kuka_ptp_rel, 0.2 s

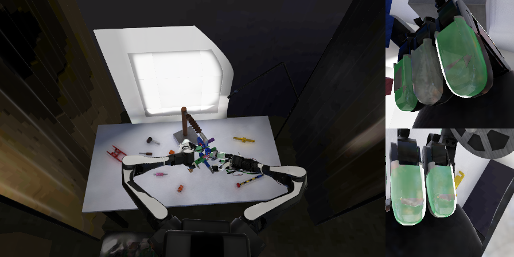R joints -27 -62 49 -39 -56 103, 427 -72 100, 79 60 -12, -24 48 84, 64, tips 42 120 77, 48 31 83, 24 79 11, 36 79 -5, 51 78 -21. L joints 16 -77 53 58 74 -86, 456 18 137, 48 -77 -42, 56 64 -53, 20, tips 23 -97 66, 22 -49 70, 16 -78 7, 32 -76 -5, 50 -74 -17. Camera -192 45 1306, 56 2 -83, 3 -100 0

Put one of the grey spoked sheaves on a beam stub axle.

R: PTP_REL {A1 -0.09, A2 -0.17, A3 0.12, A4 -0.04, A5 0.00, A6 0.00}
R: GRIP(43.0)
L: PTP_REL {A1 -0.06, A2 0.19, A3 -0.02, A4 0.14, A5 -0.28, A6 0.41}
L: GRIP(4.1)
